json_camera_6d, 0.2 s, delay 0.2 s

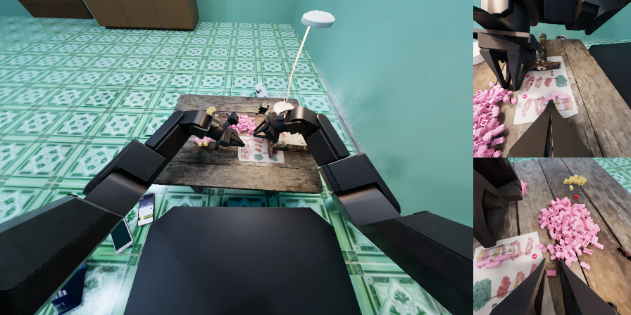R 83 -104 552, -71 13 69, 31 -82 48, 22. L 19 -48 497, 85 38 36, -16 85 -51, 0. Base. Camera 439, 1 -50 -86
{"right": {"position": [0.083, -0.104, 0.552], "rotation": [-0.629, -0.551, -0.549, 0.308, -0.824, 0.475], "gripper": 0.022}, "left": {"position": [0.019, -0.048, 0.497], "rotation": [0.502, -0.370, -0.782, -0.164, 0.847, -0.506], "gripper": 0.000}, "base": [0.000, 0.000, 0.000]}

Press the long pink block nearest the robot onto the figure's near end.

{"right": {"position": [0.081, -0.102, 0.551], "rotation": [-0.626, -0.550, -0.553, 0.305, -0.825, 0.476], "gripper": 0.022}, "left": {"position": [0.019, -0.048, 0.497], "rotation": [0.502, -0.371, -0.781, -0.163, 0.846, -0.507], "gripper": 0.000}, "base": [0.000, 0.000, 0.000]}
